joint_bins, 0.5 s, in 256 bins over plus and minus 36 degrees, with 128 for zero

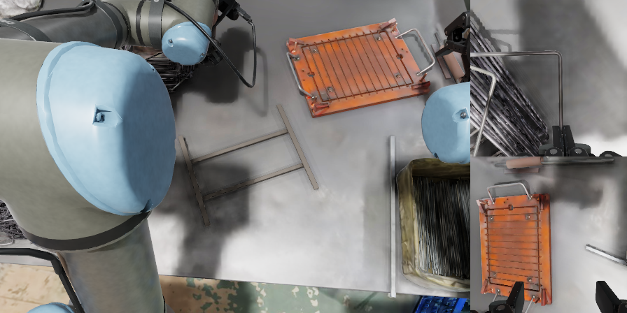R joints -77 -75 -121 -51 88 86, 480 -320 265, 38 3 -93, -89 -27 -37, 70. L joints -92 -116 -99 -48 99 34, 634 159 75, 13 12 -98, -58 -80 -18, 4. Camera 64 -12 775, 41 8 -91, 9 -99 -4

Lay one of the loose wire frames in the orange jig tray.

128 128 128 128 128 128 205 128 131 130 123 128 128 0
